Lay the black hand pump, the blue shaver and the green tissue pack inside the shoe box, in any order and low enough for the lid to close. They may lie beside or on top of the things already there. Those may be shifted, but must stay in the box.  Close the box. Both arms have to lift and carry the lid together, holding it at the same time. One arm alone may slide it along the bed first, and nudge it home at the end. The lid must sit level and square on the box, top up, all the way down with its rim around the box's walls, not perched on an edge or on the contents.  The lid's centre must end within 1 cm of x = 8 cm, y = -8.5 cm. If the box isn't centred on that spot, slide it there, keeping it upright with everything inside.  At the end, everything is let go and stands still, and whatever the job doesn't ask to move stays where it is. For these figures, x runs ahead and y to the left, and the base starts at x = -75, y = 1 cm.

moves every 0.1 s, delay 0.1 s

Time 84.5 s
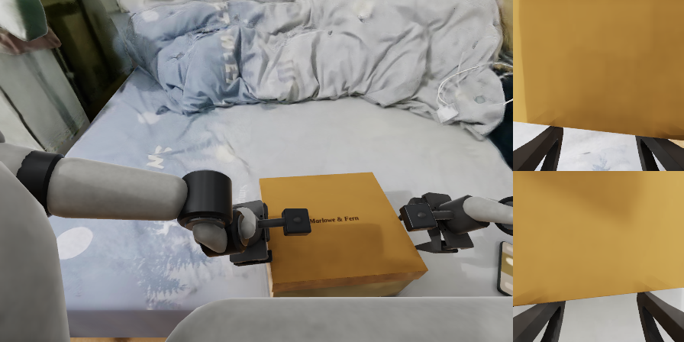C545 R576620319462590521490474596059e614514248 L500620313529592527508526404059e421529278

R479510496501496506500 L521508495502503495500
R477508497501496505500 L520505496502503495500
R475506498500496505500 L518503497501504495500
R475502498500496505500 L518499498501504495500
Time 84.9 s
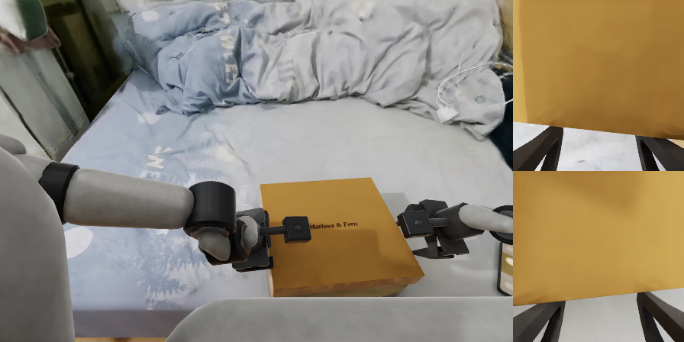C545 R576625319462590521490473596059e615516250 L501624313529592527508526404059e422533280

R475499497500496506500 L518495498502504495500
R476498497499496506500 L518494498502503496500
R476498497499496505500 L518494498501503496500
R476498497499496505500 L518494497501503496500
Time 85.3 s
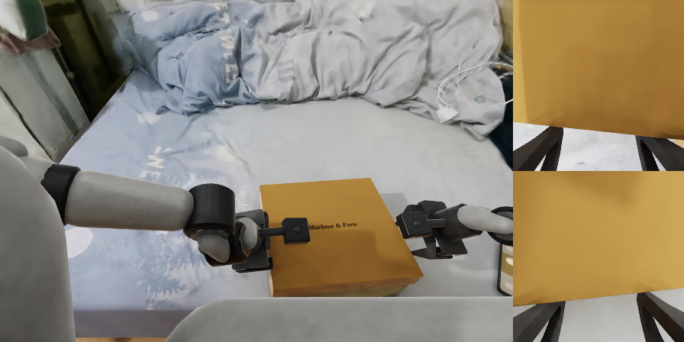C545 R576625319461590522490473596059e615517251 L501625313529592527508526404059e422533280

R476498497499496505500 L518494498501504495500
R476498497499496505500 L518494498501504495500
R476498497499496505500 L518494498501503495500
R478498497499497505500 L516494498501503496500
R480498497499497504500 L514495498501503496500
R487498498500498503500 L508496499501502497500
R493498498500498502500 L503497499500501498500
R499498499499499501500 L496498500500501499500
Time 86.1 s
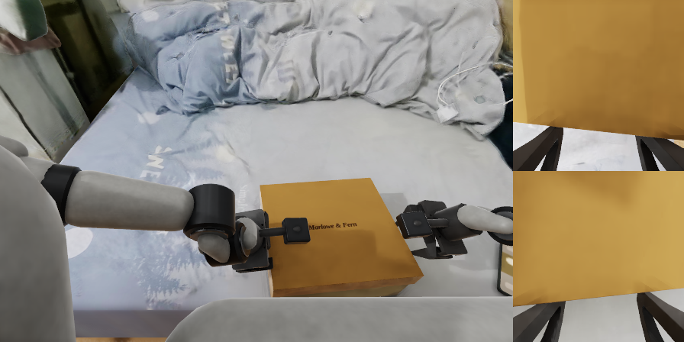C545 R576625319461590521490473596059e615517251 L501625313530591527508526404059e422533279

R506499500499500500500 L490499500500500500500
R515496500 L482495500
R521494500 L476491500
R528482502 L474479501
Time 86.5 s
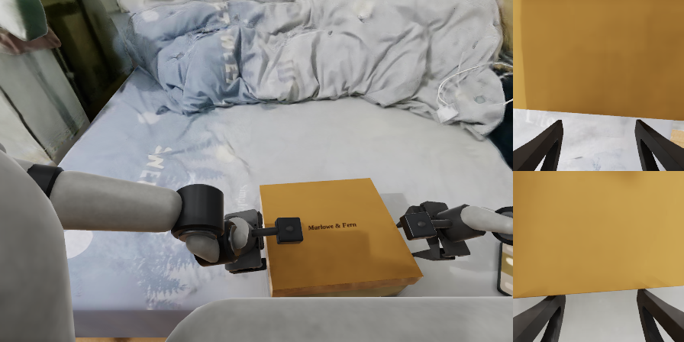C545 R578625318460589520489474596059e615516250 L497624312531592526509524403059e420529276

R528471503 L475469502
R525467503 L479468503
R523468505 L480473504
R514479501 L486482501
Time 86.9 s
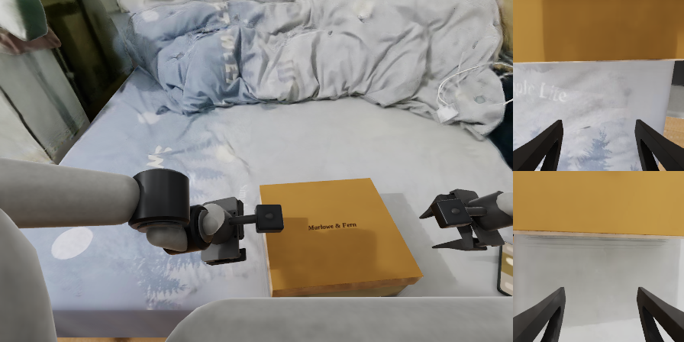C545 R587615318460590519489474596059e614511245 L489614312531592526509525403059e417518265

R510485502 L491487501e503481488
R504493501 L497494500e505487496
R502496502 L497497503
R501498501 L500498505
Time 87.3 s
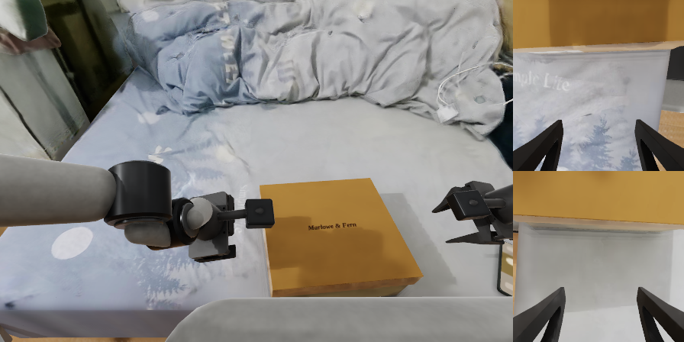C545 R591611318460590519489474596059e613509243 L486610311530592526509525403059e417512259

R501498501 L500499504
R501498501 L500499503
R501498501 L500499502
R501498501 L500499503
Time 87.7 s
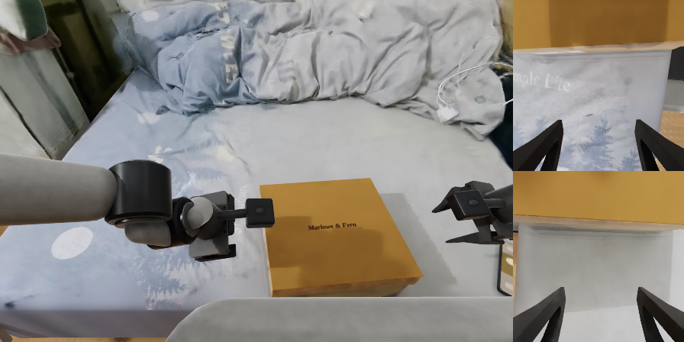C545 R591611318460590519489474596059e613509243 L486610311530592526508525404059e417512260

R501498501 L500499503
R500498501 L500499503
L500499502
L500499503
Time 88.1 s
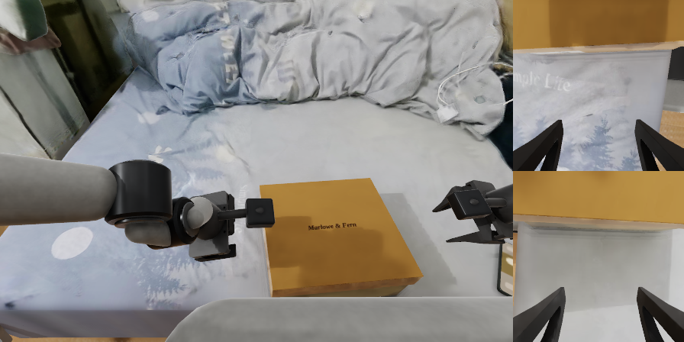C545 R591610319460590520489474596059e613509243 L486610311530592526508525404059e417512260

L500499503
L500499502
L500499503
L500499503
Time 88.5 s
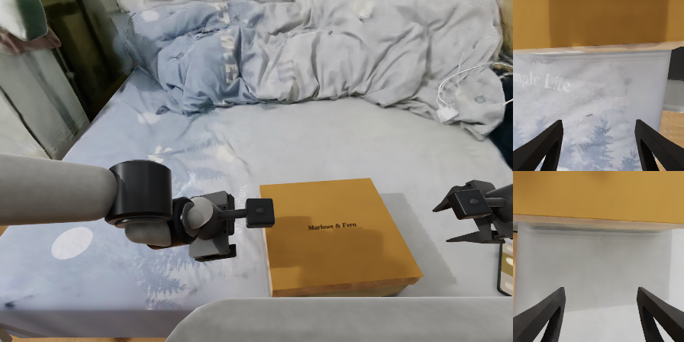C545 R591610319460590520489474596059e613509243 L486610311530592526508525403059e417512260

L499499502
L499499502
L500499503
L500499503
L500499503
L500499503
L500499503
L499499502
L499500502
L500499502
L500499503
L500499502
hold
L499499502
L500499502
L500499502
done
